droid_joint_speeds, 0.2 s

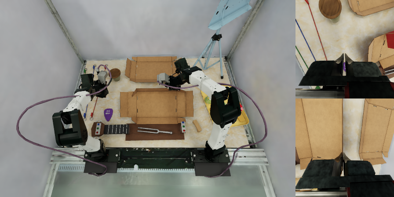R joints 22 106 84 -43 -28 -66, 387 -95 119, 17 59 -79, 98 -1 20, 3. L joints 8 85 54 -18 23 17, 373 305 110, 64 -29 -71, -33 -94 9, 4. Camera -162 0 960, 50 4 -87, 1 -100 -4

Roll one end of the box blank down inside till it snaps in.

[0.03, -0.19, 0.16, -0.08, 0.11, -0.05, 1.00, 0.08, 0.01, -0.32, 0.66, 0.31, -0.02, 0.95]
